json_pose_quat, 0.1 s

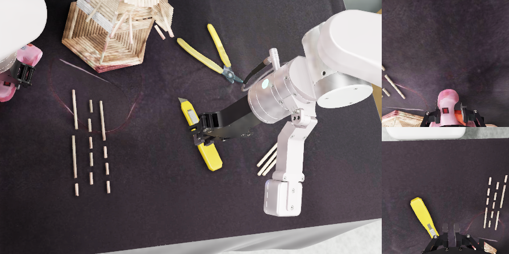R 377 -82 96, 0 25 -97, 0 97 25, 11. L 488 206 60, 23 -6 -97, 26 97 1, 33. Camera 159 184 709, 34 -35 -87, -13 -94 32
{"right": {"position": [0.377, -0.082, 0.096], "rotation": [0.001, 0.000, 0.992, 0.128], "gripper": 0.011}, "left": {"position": [0.488, 0.206, 0.060], "rotation": [0.121, 0.129, 0.984, -0.013], "gripper": 0.033}}

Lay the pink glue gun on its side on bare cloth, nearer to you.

{"right": {"rotation": [0.001, 0.001, 0.992, 0.128]}, "left": {"position": [0.447, 0.210, 0.056], "rotation": [0.120, 0.129, 0.984, -0.013], "gripper": 0.000}}
